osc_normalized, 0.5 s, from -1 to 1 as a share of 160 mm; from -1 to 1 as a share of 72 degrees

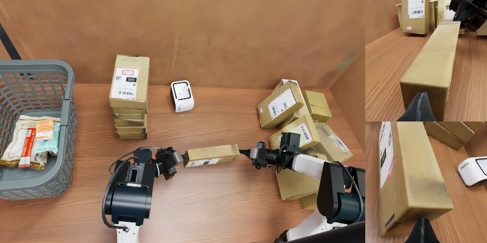R 362 -174 87, 41 83 -38, 83 -16 54, 0. L 341 50 95, 38 -92 -13, -92 -37 -10, 0. Camera -17 198 921, 52 -16 -84, -9 -99 13

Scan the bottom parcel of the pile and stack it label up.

[0.044, -0.056, -0.079, -0.027, -0.010, -0.026, 1.00, 0.020, 0.032, -0.075, 0.003, 0.001, 0.015, 1.00]
